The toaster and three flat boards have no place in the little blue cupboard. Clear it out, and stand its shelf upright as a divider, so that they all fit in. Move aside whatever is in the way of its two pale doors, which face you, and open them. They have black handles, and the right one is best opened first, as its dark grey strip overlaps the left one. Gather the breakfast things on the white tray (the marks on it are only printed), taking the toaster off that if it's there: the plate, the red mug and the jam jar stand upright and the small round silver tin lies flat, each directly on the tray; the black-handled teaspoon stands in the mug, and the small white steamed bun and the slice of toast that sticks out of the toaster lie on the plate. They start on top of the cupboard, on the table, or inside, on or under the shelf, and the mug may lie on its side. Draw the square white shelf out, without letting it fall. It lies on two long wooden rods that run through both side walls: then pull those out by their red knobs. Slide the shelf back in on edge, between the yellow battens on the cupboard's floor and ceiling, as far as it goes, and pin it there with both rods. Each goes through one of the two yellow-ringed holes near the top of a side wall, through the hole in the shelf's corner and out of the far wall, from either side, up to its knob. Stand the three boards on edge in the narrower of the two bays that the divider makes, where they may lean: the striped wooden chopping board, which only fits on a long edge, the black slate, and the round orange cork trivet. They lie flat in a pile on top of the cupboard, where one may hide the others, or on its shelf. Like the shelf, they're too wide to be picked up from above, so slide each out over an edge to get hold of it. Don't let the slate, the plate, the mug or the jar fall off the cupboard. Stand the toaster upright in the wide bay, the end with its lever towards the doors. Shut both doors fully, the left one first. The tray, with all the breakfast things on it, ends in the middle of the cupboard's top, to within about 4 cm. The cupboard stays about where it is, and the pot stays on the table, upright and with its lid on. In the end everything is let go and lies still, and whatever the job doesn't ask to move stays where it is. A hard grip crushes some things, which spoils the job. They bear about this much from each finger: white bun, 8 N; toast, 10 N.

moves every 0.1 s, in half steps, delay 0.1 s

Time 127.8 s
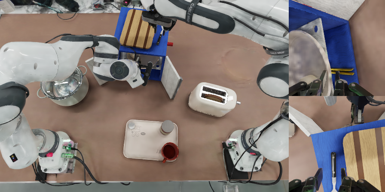C570 R520671398500600500405500532036e606608315 L493721376517584551472554421018e404598295

hold
hold
L500496498500500500483
L500496498500500500483
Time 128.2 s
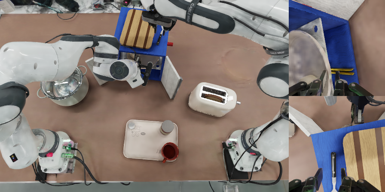C570 R520671398500600500405500532036e606608315 L493721376518584551472554421017e404598295

L500496498500500500483
hold
hold
hold
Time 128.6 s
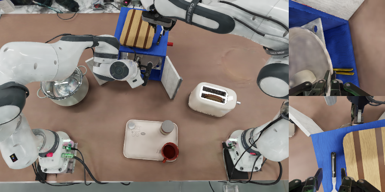C570 R520671398500600500405500532036e606608315 L493721376518584551472554421004e404598295

hold
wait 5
L498492494
L498488490
L496484484
